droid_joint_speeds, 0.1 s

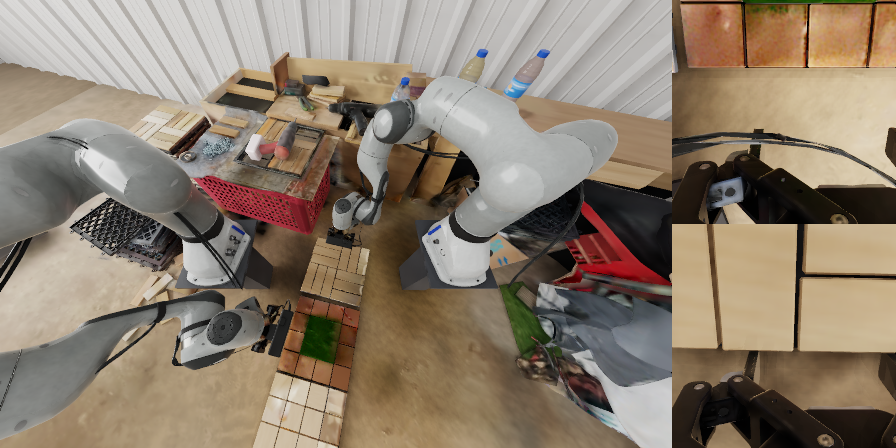R joints 30 91 17 -95 -107 163 153, 164 -26 10, -3 1 -100, 25 97 0, 88. L joints -33 -72 -151 -134 -129 147 -144, -262 242 161, 0 -4 -100, -97 23 0, 88. Camera -261 1 987, 48 0 -88, 0 -100 0

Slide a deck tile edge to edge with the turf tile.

[0.05, 0.02, 0.03, -0.02, -0.10, -0.04, 0.16, 0.00, -0.01, 0.00, 0.00, 0.00, 0.00, 0.00, 0.00, 0.00]
